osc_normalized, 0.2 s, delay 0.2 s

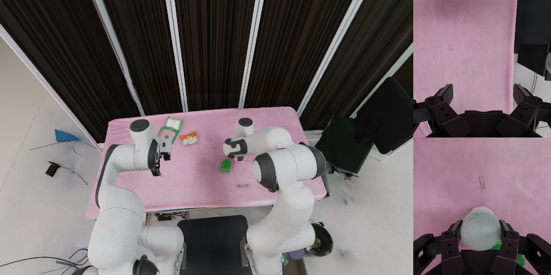R 499 -180 76, -1 0 -100, -100 4 1, 51. L 334 247 309, 1 -1 -100, -100 -2 -1, 85. Camera -132 21 1235, 55 -1 -83, -4 -100 -2

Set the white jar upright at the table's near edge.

[-0.018, 0.011, 0.117, 0.000, 0.000, 0.000, 0.74, 0.000, 0.000, 0.000, 0.000, 0.000, 0.000, -1.00]
